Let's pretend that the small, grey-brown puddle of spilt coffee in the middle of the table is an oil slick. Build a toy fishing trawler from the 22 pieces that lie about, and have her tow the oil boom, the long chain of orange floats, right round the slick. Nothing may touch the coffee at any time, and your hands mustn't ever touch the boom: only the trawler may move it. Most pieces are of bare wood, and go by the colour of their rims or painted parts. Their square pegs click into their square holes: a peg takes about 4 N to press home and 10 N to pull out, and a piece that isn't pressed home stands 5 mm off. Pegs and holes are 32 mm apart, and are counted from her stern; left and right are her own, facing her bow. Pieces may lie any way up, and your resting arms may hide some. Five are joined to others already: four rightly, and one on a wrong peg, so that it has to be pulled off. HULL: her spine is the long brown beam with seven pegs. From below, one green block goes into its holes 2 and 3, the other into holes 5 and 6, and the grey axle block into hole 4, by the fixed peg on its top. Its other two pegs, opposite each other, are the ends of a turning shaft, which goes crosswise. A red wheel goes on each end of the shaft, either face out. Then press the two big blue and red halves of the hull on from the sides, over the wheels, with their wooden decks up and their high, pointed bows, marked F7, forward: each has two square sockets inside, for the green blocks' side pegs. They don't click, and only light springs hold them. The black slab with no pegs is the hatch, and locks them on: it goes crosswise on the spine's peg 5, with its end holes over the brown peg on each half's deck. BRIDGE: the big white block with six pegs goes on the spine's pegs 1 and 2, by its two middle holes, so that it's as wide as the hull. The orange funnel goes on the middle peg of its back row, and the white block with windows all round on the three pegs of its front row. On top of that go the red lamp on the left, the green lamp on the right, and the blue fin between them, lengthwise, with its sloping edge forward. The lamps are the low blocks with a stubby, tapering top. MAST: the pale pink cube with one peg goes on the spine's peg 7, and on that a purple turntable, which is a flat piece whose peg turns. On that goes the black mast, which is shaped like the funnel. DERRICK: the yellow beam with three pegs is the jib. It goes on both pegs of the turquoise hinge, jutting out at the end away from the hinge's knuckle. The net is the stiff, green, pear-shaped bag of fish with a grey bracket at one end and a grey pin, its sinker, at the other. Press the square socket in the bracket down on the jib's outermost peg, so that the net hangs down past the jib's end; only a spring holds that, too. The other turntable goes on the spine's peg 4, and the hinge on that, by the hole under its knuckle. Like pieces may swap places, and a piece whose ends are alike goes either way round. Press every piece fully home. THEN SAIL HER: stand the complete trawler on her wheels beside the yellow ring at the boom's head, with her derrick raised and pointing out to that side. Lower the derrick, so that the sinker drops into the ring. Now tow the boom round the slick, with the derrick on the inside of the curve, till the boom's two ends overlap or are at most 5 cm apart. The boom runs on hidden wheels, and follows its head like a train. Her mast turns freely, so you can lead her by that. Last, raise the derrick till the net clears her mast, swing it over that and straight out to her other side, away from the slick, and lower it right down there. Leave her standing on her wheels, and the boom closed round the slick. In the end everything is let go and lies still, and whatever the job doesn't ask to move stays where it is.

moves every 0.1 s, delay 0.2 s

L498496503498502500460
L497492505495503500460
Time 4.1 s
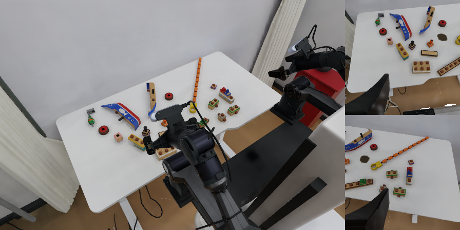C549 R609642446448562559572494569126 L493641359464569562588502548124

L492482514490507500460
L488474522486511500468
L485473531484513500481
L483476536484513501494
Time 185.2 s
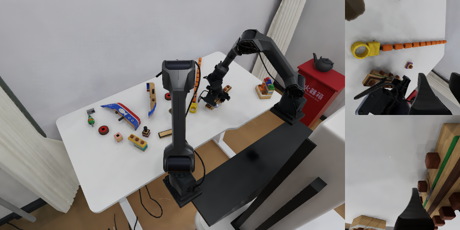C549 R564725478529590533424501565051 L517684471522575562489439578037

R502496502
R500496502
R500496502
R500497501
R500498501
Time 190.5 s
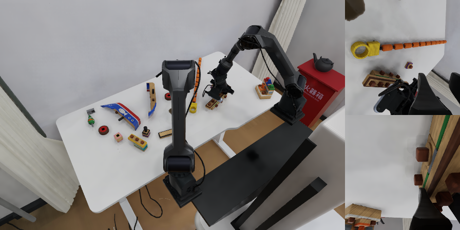C549 R571722490530587538423499564031 L517684471522575562489439578037

R503501500500501499470
R502501500
R502501499
R502501500
R502501500
R502501500
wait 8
R502494500 L501503501500503502530
R502487500 L501506502500505504531
R499474495502498500490 L500512504500510508517
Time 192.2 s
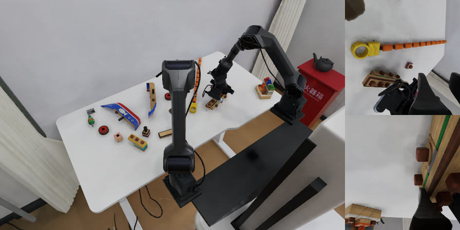C549 R571722490531587538423499564031 L517684471522575562489439578043

R495462490503495501490 L500516505499514512500
R492465491503494502490 L500514503499512510500
R486470482504488504490 L499515503498513511500
R482472473505484505490 L498518503498514512500
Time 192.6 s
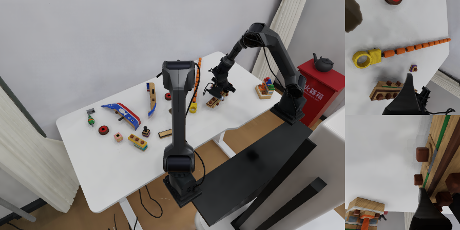C549 R572718489532586539425498566031 L516687473521577561500438578067

R483478476504486505490 L498515503498512510500
R480478475504484507490 L495517502498512511500
R479477471504482509490 L493519503498514513500
R484481476503485508490 L494515502498511511500
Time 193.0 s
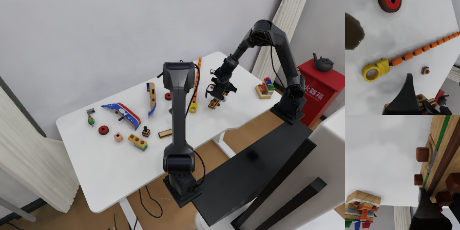C549 R569709481524585547417493555031 L516693474520581556521441578067

R483481471502483509490 L491517502497511512500
R482479466502481510490 L489519503497512514500
R486482473501485508490 L490515502498510511500
R487484470500484508490 L487517502498511513500
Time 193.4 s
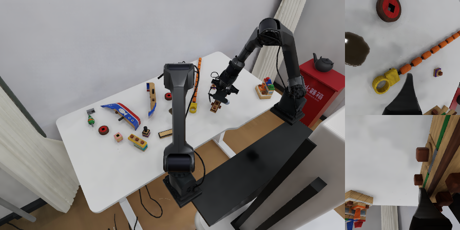C549 R565704473511584553410485542031 L514698475516584552539446575067

R488483466500482509490 L485519504497512515500
R491485469500484508490 L480522506497514518500
R491487473499486507490 L477523505497514520500
R493491483498491505490 L475522505497514520500
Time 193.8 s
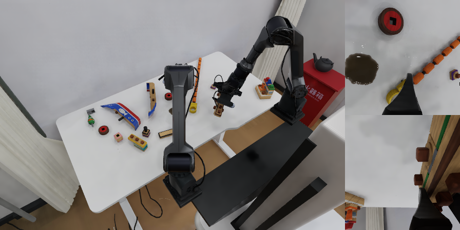C549 R563700466499584555407479529031 L512703476511587549555454570067

R495493490498494504490 L473520506497514521500
R495495494499496503490 L472518507497513520500
R495495495499496502490 L474515507498511519500
R495495495499496502490 L478511506498508515500
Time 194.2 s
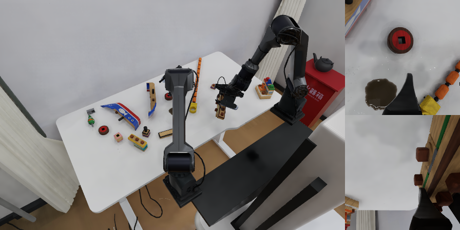C549 R562698460490584554405475521031 L505711478498589545577472558067

R495495495499496502490 L481509505499506512500
R496497495499497501490 L483507505499505511500
R498498497 L484505504499504509500
R499499498 L485504503499503508500
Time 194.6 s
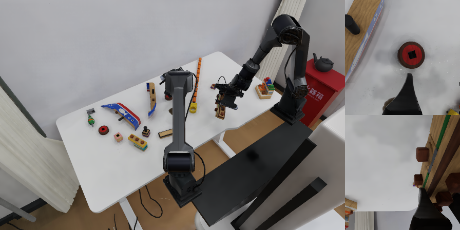C549 R562697459488584553406474520031 L499715480489589545586486549067

L486504502499503507500
L486504502499503507500
L486504503500502507500
L487503502500501506500
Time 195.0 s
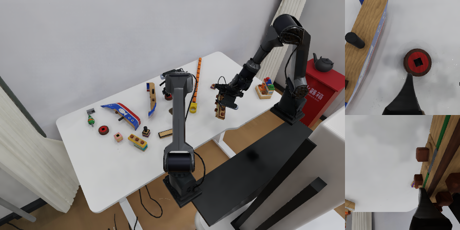C549 R561697459487584553405473518031 L496717482484588545590494543067

L490502501500500504500
L493501500
L494500500
L494500499
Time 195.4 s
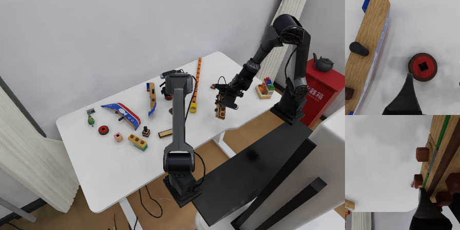C549 R561697459487584553405474518031 L494718483480587546591499541067

L495500499
L495500499
L497500499
hold
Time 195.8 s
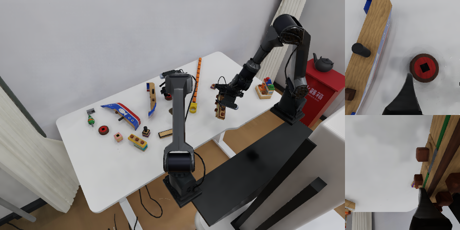C549 R561697459487584553405474518031 L494718483480586546591500541067

hold
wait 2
L499501501500498500500
L499503502500495500500
L498506503499489500500
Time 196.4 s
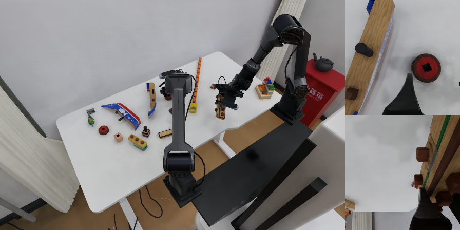C549 R561697459487584553405474518031 L493718482479587546591500542067

L498509503499484500500
L499512503499481500500
L500513504500480499500
L501513505500484499500
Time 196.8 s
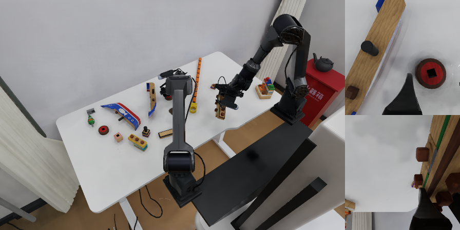C549 R561697459487584553405474518031 L491720484473586542584500554067

L501513504499488500500
L502511504499492500500
L504510502499494499500
L505509502499497498500
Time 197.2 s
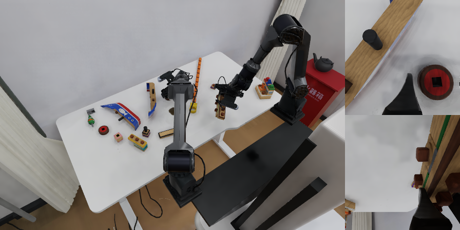C549 R561697459487584553405474518031 L489724486465586537573501568067

L505508503
L505508503
L503508503
L503506501
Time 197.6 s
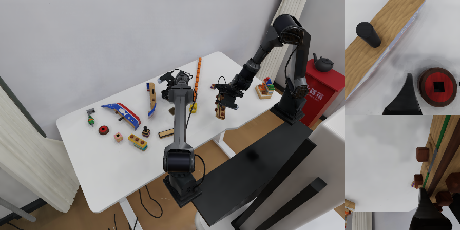C549 R561697459487584553405474518031 L488726487464586535570500572067

L503504500
L503502499
L503501499
L503501499500500500460
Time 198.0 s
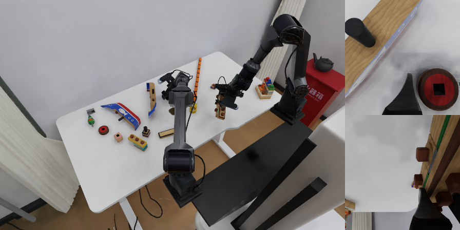C549 R561697459487584553405474518031 L489728488464586535570500571067

L503501499500500500460
L503501499500501500460
L502501499500501500460
L502501499499500500460
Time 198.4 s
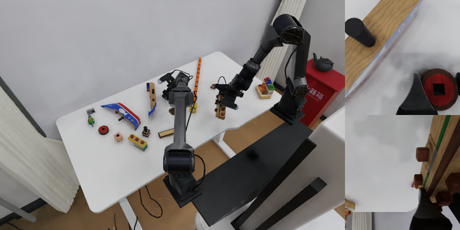C549 R561697459487584553405474518031 L489728488464586535570500571051

L502501500500500500460
hold
L502501500
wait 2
L501492499
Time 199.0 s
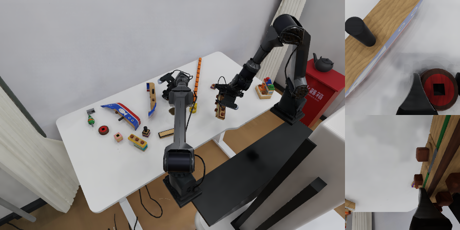C549 R561697459487584553405474518031 L489728488464586535570500571051

L501484499
L501465501
L499447504
L497431505
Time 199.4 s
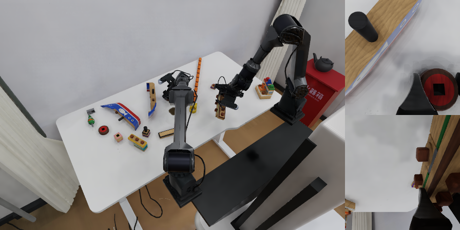C549 R561697459487584553405474518031 L489727487464587534570502571051

L497424504
L492430489497500496490
L487439474493500493490
L483464464491499490490
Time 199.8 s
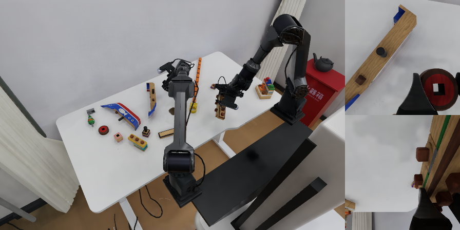C549 R561697459487584553405474518031 L489708488464587535570501571051

L478484460491497488490
L478498458492496488490
L484500472495497491490
L488499475498497492490
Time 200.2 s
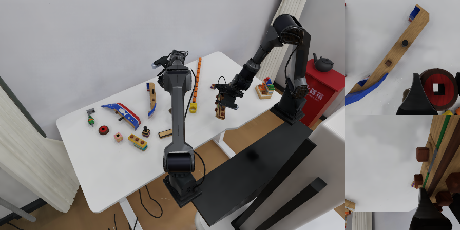C549 R561697459487584553405474518031 L485697476473593524569502572051

L490499473499497491490
L488500467498496490490
L489499477499496492490
L491498476500495492490
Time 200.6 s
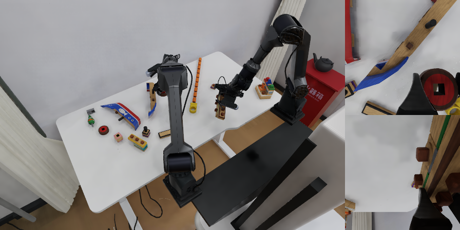C549 R561697459487584553405474518031 L482699464482597515567501575051

L493498472500494491490
L493499465499493490490
L493498478500495493490
L502498479500492490490
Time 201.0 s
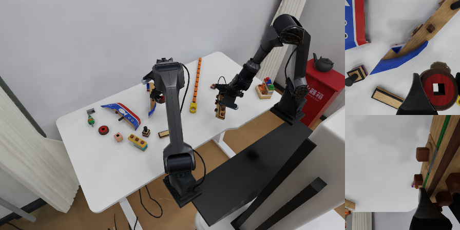C549 R561697459487584553405474518031 L481701452491599510562498578051

L510499476499488487490
L522499480497485484490
L529499489496484482490
L536496501496486482490
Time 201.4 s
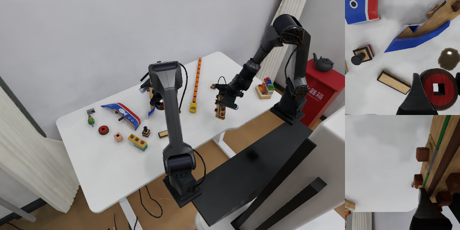C549 R561697459487584553405474518031 L482701444500600505556496583051

L541495507494487482490
L535496509495490486490
L536495511495491486490
L538495512495492486490
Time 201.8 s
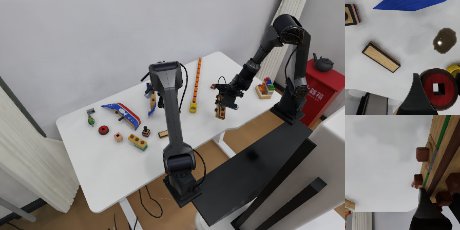C549 R561697459487584553405474518031 L494701442520598501539491591051

L538494512495492486490
L540493511494493485490
L542491511493493485490
L540491510493494485490
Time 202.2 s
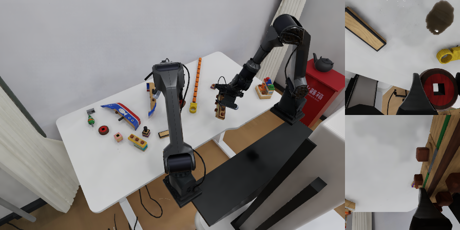C549 R561697459487584553405474518031 L506700445533594498530492595051

L542489509493495485490
L543487509493495484490
L541486508493496484490
L538485506493496485490
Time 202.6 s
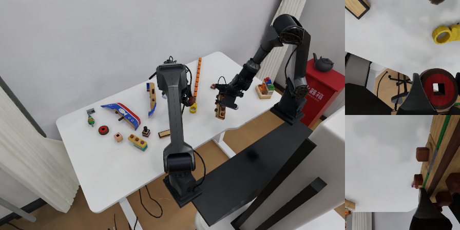C549 R561697459487584553405474518031 L520699448547588493524495597051

L533486505494497487490
L528488504495498489490
L523489504496499491490
L519490503497499492490
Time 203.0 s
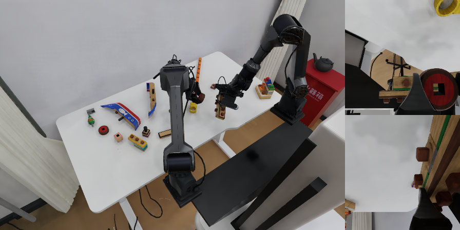C549 R561697459487584553405474518031 L531695449560580488520499598051

L514492503498499494490
L512494503498499495490
L510495503499499496490
L510495502499499496490
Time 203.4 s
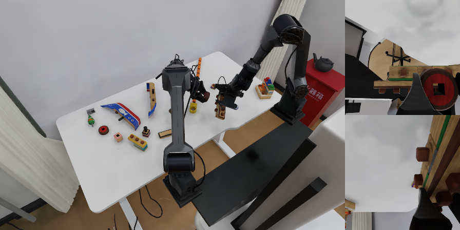C549 R561697459487584553405474518031 L537694449565575486519502598051

L511495502499499496490
L511496502499499496490
L509496502499499497490
L506496502
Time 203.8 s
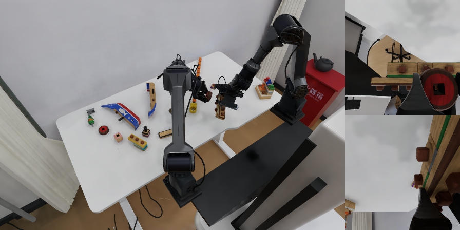C549 R561697459487584553405474518031 L540693449566573486519502598051

L503496503
L502496503
L501496503
L501496503
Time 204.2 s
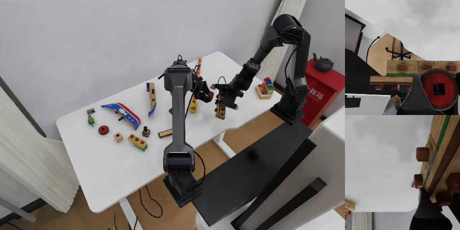C549 R561697459487584553405474518031 L541693449567573485519503598051

L501497503
L500498502
hold
hold
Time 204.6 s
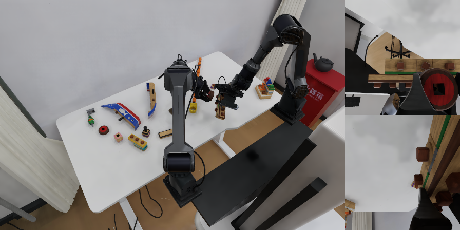C549 R561697459487584553405474518031 L542693450568572486518503598051

hold
L500502500503501499490
L501504501506502499490
L502510501512503497490
L503514501518504497490
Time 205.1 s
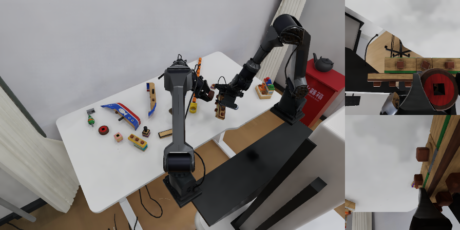C549 R561697459487584553405474518031 L542692450569571486519502598051

L504515503522505496490
L503512505523505497490
L501507506518503498490
L500505505516502499490
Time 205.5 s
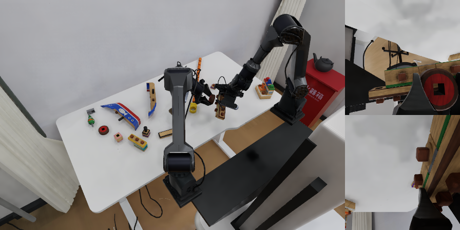C549 R561697459487584553405474518031 L544698449572569493524486596051

L500504505514502499490
L500505504515502499490
L499503504512502499490
L500503503509501500490
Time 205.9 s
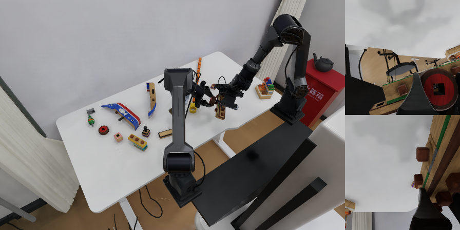C549 R561697459487584553405474518031 L546700449574567501526470592051

L501503502507501500490
L501503501506500501490
L500503500504500501490
L500502499
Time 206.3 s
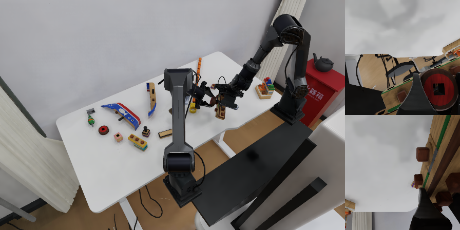C549 R561697459487584553405474518031 L547701450576565505527462588051

hold
hold
hold
hold
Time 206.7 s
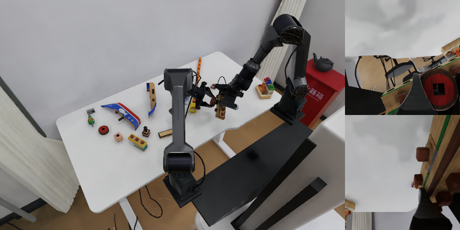C549 R561697459487584553405474518031 L547702450576565507527460588051

hold
L501498501
hold
hold
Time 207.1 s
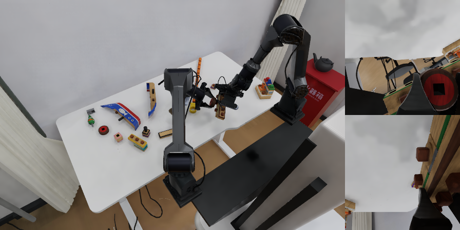C549 R561697459487584553405474518031 L547702449575566507527460588051

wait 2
L501499501
L501500500
L502500500
L502500501
L502501500
L503501500
L505501500
L504501499
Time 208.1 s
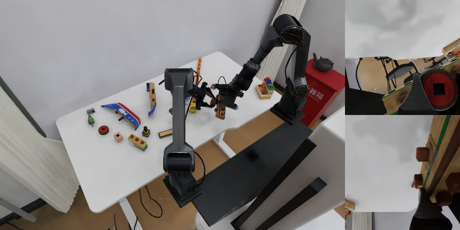C549 R561697459487584553405474518031 L547702450575566507528460587051

L502501499
hold
hold
L504501499
